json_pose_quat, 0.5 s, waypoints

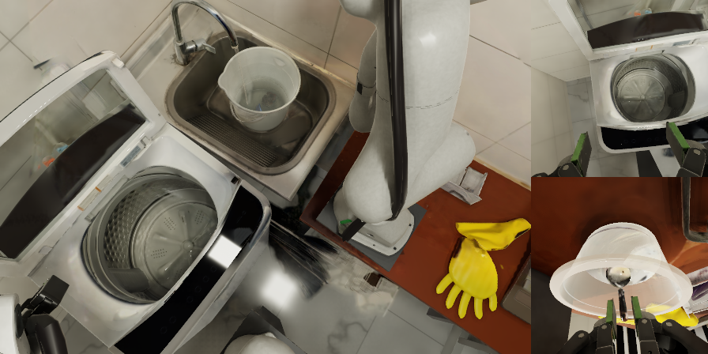R -36 -452 79, -55 24 -80, -36 -93 -4, 22. L 349 310 521, 49 2 -87, -1 -100 -3, 87. Camera 98 56 1052, 17 -23 -96, -80 -60 0
{"right": {"position": [-0.036, -0.452, 0.079], "rotation": [0.074, -0.935, 0.167, 0.305], "gripper": 0.022}, "left": {"position": [0.349, 0.310, 0.521], "rotation": [0.012, -0.967, 0.010, -0.256], "gripper": 0.087}}

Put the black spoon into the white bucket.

{"right": {"position": [-0.058, -0.442, 0.055], "rotation": [0.070, -0.931, 0.170, 0.314]}, "left": {"gripper": 0.088}}
